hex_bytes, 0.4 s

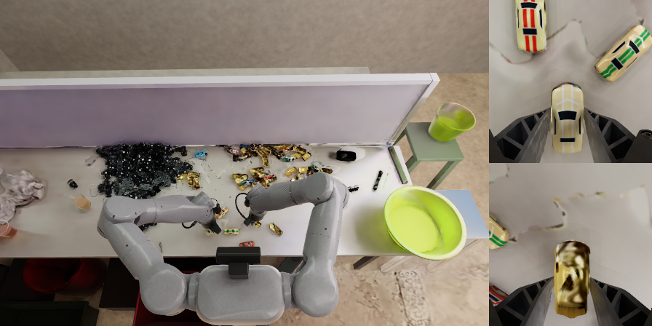R 30 1289 470, -7 100 0, 71 5 70, 30. L -170 1290 434, 8 100 0, 71 -5 -70, 29. Camera 1333, -1 85 52, 100 1 0

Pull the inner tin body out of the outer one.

7FC7FF84F7B97AF7E0FFF7DC7FA8548507A57FCFF1
